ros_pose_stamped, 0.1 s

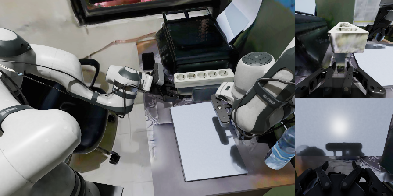R 348 -217 30, 3 -10 -99, 96 27 0, 89. L 520 9 24, 16 -88 -45, -98 -18 0, 45. Camera -103 -2 704, 64 18 -75, 17 -98 -9
right_pose: {position: {x: 0.3482, y: -0.2170, z: 0.0303}, orientation: {x: 0.601, y: 0.797, z: -0.031, w: 0.043}}
right_gripper: {position: 0.0892}
left_pose: {position: {x: 0.5196, y: 0.0086, z: 0.0237}, orientation: {x: 0.656, y: -0.544, z: 0.402, w: 0.335}}
left_gripper: {position: 0.0450}

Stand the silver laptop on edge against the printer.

right_pose: {position: {x: 0.3472, y: -0.2166, z: 0.0310}, orientation: {x: 0.602, y: 0.797, z: -0.031, w: 0.043}}
left_pose: {position: {x: 0.5182, y: 0.0223, z: 0.0257}, orientation: {x: 0.665, y: -0.537, z: 0.403, w: 0.327}}
left_gripper: {position: 0.0447}
